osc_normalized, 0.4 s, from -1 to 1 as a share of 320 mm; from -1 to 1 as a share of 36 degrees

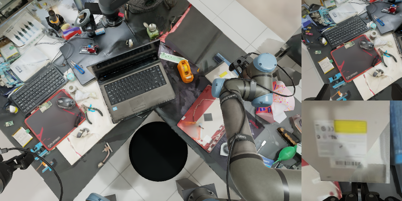R 508 -571 91, 0 0 -100, 41 -91 0, 9. L 372 346 423, 49 2 -87, 2 -100 -1, 88. Camera 277 -89 1241, 21 -5 -98, -21 -98 0

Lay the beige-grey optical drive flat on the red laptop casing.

[-0.262, 0.127, -0.109, 0.001, 0.002, 0.258, 1.00, 0.000, 0.000, 0.000, 0.000, 0.000, 0.000, -1.00]
